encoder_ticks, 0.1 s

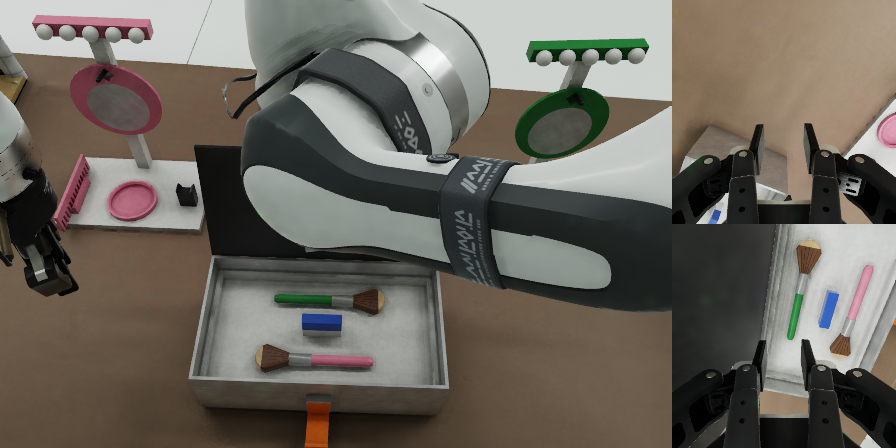R joints 19 9 32 -103 -9 114 132, 410 55 209, 8 1 -100, -97 -23 -8, 31. L joints -4 -37 -13 -151 -8 115 -128, 345 331 180, 0 0 -100, 85 52 1, 37. Camera 36 4 733, 59 4 -81, 9 -100 1
2264,2154,2409,877,1950,3349,3544,31,2004,1623,1903,335,1957,3355,590,37

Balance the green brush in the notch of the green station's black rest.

2269,2124,2403,780,1916,3446,3641,30,2004,1623,1903,335,1957,3355,590,36
